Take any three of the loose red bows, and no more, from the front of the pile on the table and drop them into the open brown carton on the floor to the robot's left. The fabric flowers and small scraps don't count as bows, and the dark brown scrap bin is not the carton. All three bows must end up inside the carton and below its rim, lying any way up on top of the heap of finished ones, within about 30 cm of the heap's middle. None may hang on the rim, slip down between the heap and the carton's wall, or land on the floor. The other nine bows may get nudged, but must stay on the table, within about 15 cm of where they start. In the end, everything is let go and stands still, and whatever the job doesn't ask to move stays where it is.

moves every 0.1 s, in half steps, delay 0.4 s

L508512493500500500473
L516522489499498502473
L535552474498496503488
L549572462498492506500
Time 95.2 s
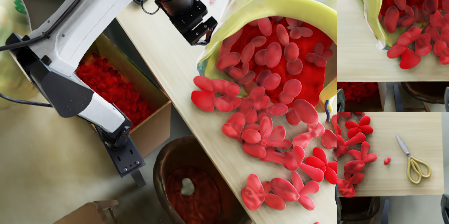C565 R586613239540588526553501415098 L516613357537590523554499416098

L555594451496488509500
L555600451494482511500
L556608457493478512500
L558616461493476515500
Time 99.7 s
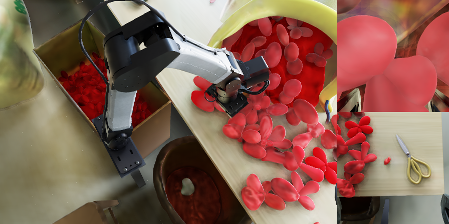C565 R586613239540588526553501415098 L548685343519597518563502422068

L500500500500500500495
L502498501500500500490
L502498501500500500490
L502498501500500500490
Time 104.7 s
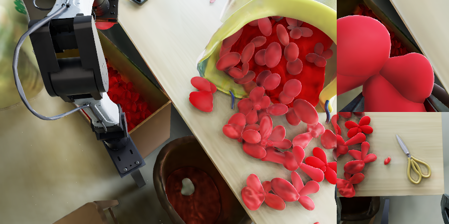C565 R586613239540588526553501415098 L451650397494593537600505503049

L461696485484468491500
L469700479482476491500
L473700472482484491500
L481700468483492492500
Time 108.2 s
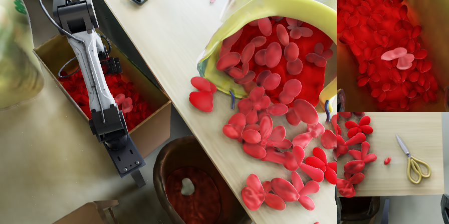C565 R586613239540588526553501415098 L432737406489595529595502531098

L500466497
L501416498
L502366504507500500500
L505320514513500503500
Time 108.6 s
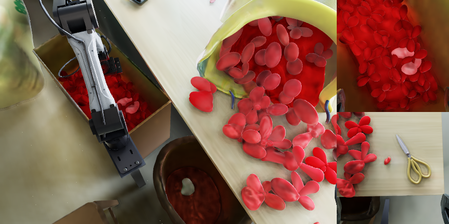C565 R586613239540588526553501415098 L432737406489595529595502531098

L509306517516500505500
L526312505512506504500
L538322494508510503500
L556330490506520505500
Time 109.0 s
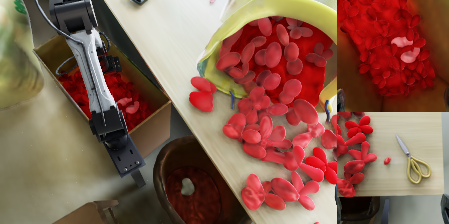C565 R586613239540588526553501415098 L433727402491597524595501531098

L564328496509528504500
L576328500511534506500
L587332498514538505500
L605350484512542504500
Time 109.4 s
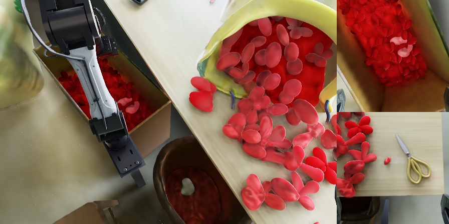C565 R586613239540588526553501415098 L437698399492597523596501528098

L615366472510544503500
L626386457509544502500
L632402450509544502500
L636424438507544500500
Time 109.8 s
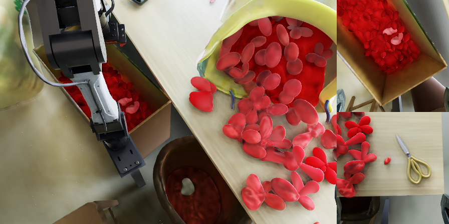C565 R586613239540588526553501415098 L450674394495598521599502511098

L635438429507540500500
L633458418506536499500
L631470414506532499500
L626488407504528501500
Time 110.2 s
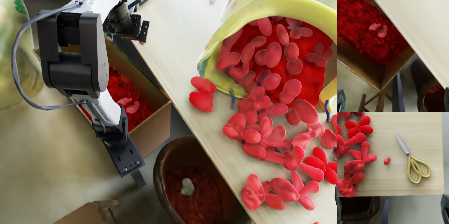C565 R586613239540588526553501415098 L468660386500598519599502487098

L619502400502526501500
L610518395502522501500
L603534395499518502500
L583550407500512503500
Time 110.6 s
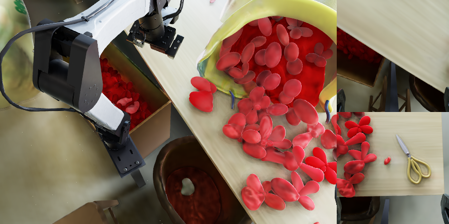C565 R586613239540588526553501415098 L496654370506599516590501456098

L568558421499506504500
L537550448
L519540469502496504500
L501524486503494502500
